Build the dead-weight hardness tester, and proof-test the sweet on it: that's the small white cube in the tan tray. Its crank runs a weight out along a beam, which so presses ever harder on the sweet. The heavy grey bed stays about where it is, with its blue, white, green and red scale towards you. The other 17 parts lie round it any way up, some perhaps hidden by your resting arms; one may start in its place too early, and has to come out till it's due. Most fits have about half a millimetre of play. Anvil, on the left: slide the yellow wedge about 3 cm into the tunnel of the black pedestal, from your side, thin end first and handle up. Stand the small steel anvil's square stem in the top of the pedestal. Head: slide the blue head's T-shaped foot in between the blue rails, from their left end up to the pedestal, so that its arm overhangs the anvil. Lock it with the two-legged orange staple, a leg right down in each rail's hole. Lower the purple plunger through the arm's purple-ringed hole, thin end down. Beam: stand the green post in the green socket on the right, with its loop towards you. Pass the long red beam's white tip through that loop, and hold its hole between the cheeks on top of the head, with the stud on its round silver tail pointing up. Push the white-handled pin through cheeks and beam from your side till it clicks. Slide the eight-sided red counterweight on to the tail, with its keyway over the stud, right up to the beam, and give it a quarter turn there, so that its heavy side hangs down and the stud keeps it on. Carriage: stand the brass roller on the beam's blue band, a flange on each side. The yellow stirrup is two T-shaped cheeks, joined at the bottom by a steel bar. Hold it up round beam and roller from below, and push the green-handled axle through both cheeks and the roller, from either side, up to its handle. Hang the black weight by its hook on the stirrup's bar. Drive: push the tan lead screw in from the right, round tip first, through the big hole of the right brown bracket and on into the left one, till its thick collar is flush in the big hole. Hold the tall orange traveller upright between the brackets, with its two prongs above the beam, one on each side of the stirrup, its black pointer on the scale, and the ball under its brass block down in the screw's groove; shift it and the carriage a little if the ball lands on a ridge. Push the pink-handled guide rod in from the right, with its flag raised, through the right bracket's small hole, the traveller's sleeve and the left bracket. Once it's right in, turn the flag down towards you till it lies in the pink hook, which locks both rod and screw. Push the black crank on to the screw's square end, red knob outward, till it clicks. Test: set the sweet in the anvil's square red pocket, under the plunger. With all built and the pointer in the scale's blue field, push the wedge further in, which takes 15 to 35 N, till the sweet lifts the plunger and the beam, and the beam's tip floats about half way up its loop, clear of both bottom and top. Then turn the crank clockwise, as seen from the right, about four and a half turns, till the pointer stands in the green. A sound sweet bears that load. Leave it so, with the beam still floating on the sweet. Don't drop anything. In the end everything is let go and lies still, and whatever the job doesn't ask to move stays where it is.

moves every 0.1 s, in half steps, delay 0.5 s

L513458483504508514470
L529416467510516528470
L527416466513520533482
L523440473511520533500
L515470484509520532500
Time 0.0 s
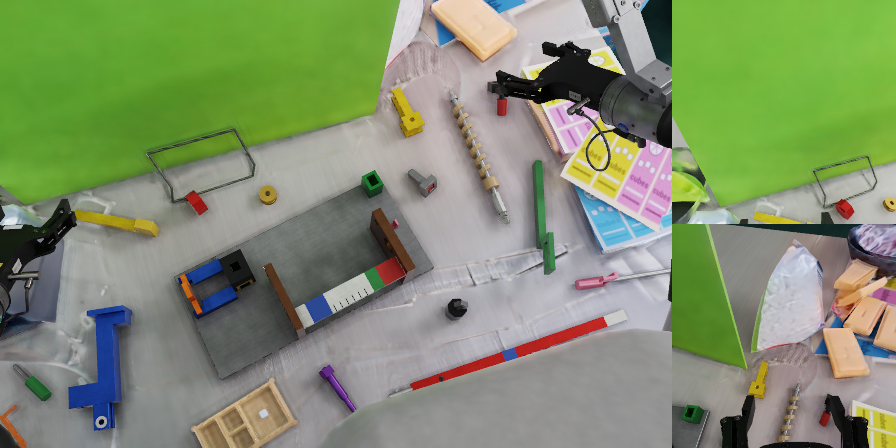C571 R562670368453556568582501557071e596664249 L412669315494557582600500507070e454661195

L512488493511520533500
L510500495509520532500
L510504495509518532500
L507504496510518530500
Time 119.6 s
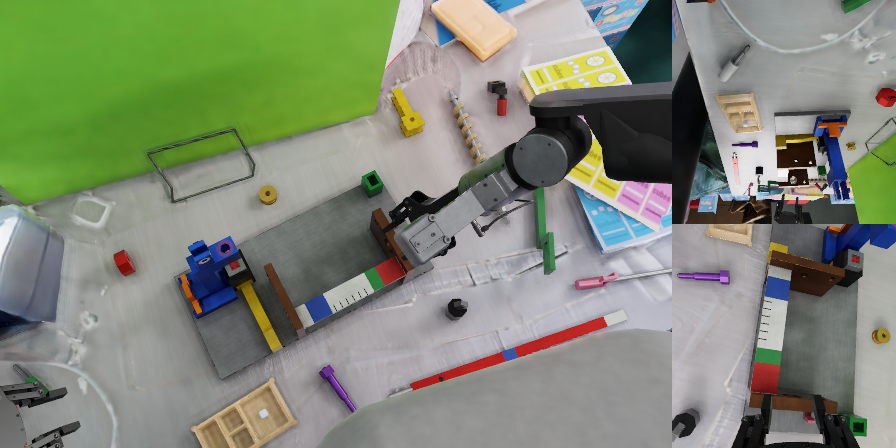C571 R521702315448584489449479583038e622604303 L429674258564569534454499589032e413589173

R468512459487530488500e475550501 Le498486506
R469512455486532490500 L501502496
R471512456488532490500
R476512455488532490500
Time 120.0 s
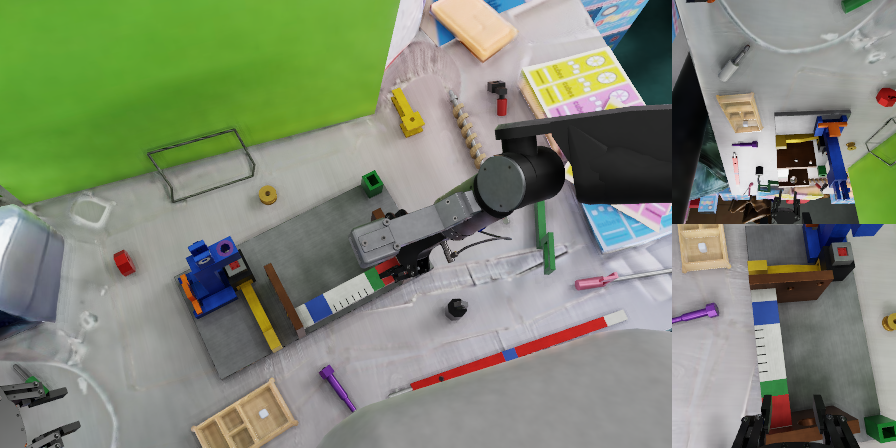C571 R515705309453588494471491595038e617609305 L429674258564569534454499589032e413588173

R476512455490532491500
R478512454493534489500
R479512450493534489500
R480512448492532491500e461554482
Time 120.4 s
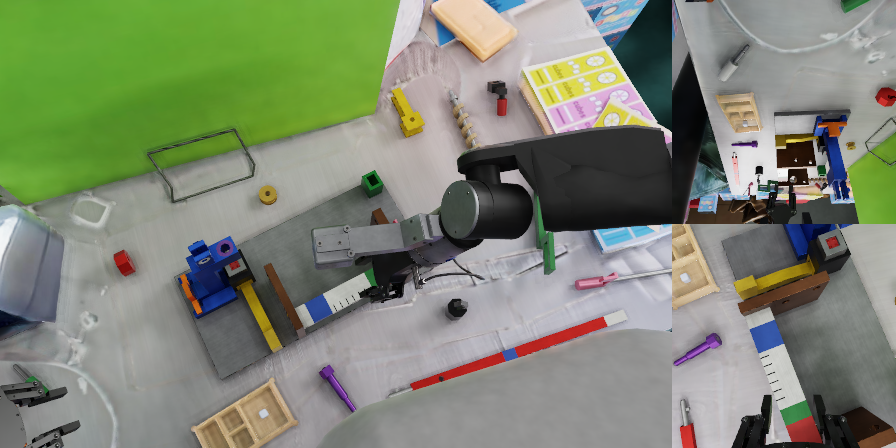C571 R510707302460592498495500600038e611619305 L429674258564569534454499589032e412587174

R481514451492534491500e458542487
R483514458495534488500 Le498488506
R484514456495534488500 Le498488506
R480512454495534490500 L501504496
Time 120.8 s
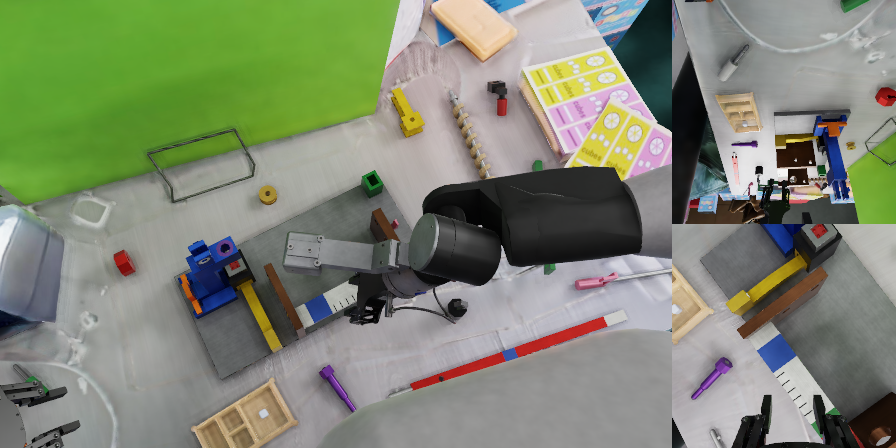C571 R506710296468595504522504598038e605631302 L429674258564569534454499589032e412587174

R482514455493534489500
R483512459495532490500e442500512
R485510466496526493500e437466544
R489506486500518492500
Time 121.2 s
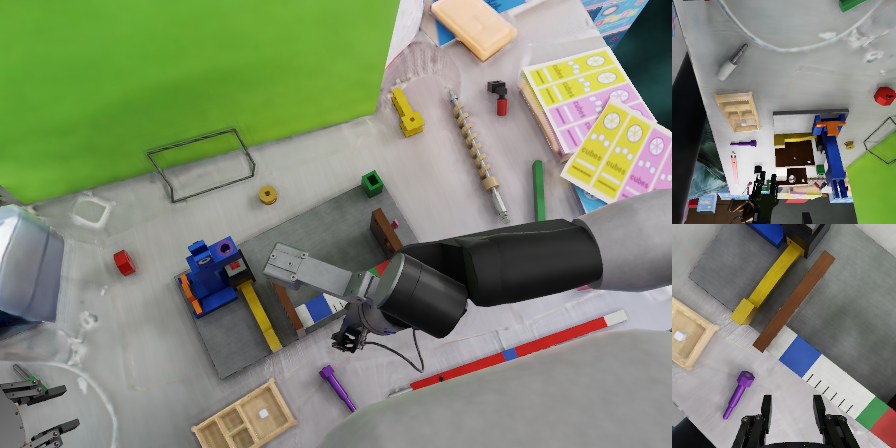C571 R503712288478597508547504588038e596640299 L429673258564569534454499589032e412586174

R494502500504510495500
R495502496501508496500e471476521
R497504491499510496500e469474520
R493502494501510496500
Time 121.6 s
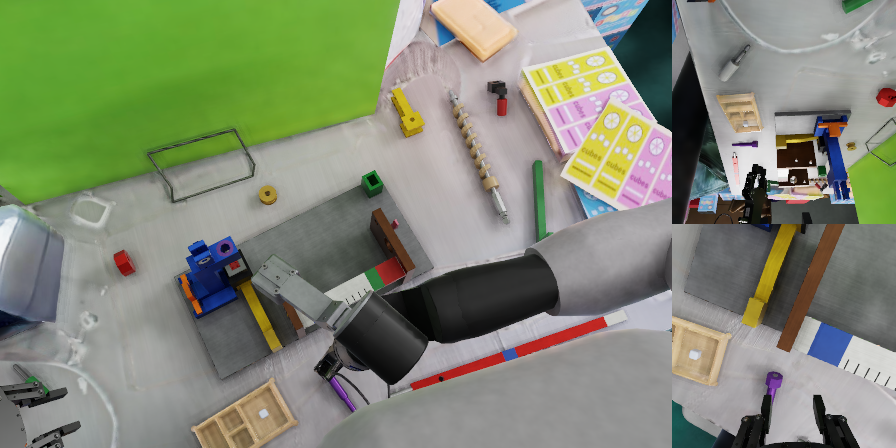C571 R500715278487599507567504574038e586643298 L429674258564569534454499589032e412586175

R494502492501510496500 Le498488506
R495504490499510496500 Le498488506
R494504492501510496500 L501502496
R497502497501506498500
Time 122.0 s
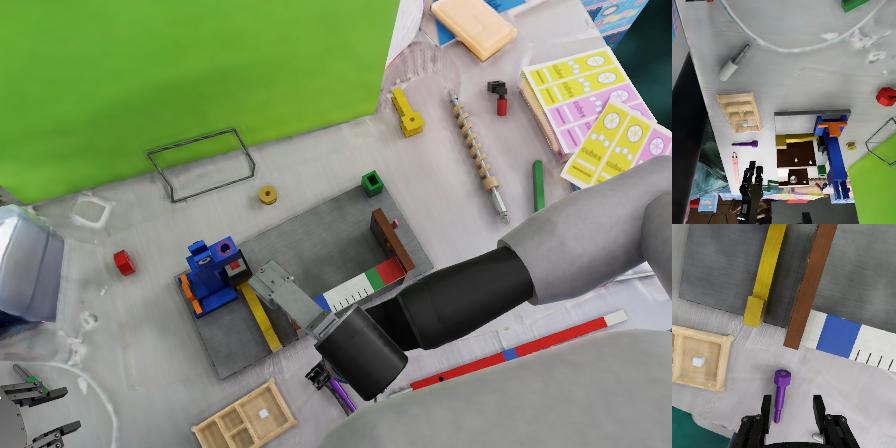C571 R500716277491599508574502568038e578637304 L429674258564569534454499589032e412585175

hold
hold
hold
hold
